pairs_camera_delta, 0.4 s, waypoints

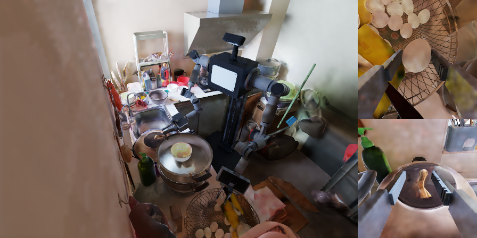R -106 89 1314, -85 50 -12, -41 -52 75, 40. L 236 448 995, -41 88 24, -89 -45 12, 42. Camera 1113, 0 -78 -62

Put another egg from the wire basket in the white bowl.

R: position x=+0 y=+0 z=+0 rotation rx=+0.1 ry=+0.0 rz=+0.0 grip=+1 | L: position x=+12 y=-133 z=-72 rotation rx=+2.6 ry=+1.1 rz=-2.3 grip=-7
